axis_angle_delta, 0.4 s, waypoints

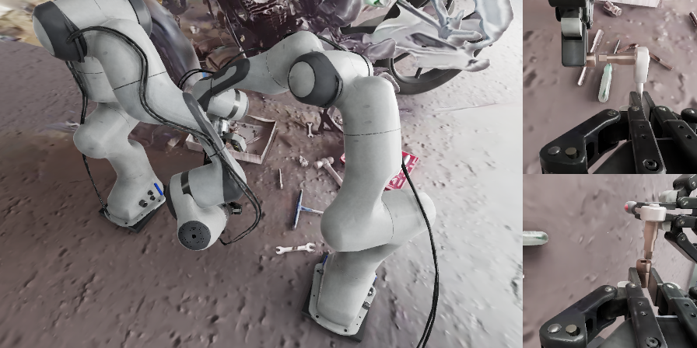R 52 112 142, -78 -28 -56, -52 -21 83, 15. L 31 39 121, 70 25 -67, 34 -94 0, 7. Camera -437 -309 898, 61 29 -74, 43 -90 1

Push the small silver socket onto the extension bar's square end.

right position: -0.1 -0.2 0.4; rotation: 0.56 -0.71 -0.43 0.5; gripper: 0.0
left position: 0.0 0.0 0.0; rotation: -0.69 -0.25 0.68 0.1; gripper: 0.0
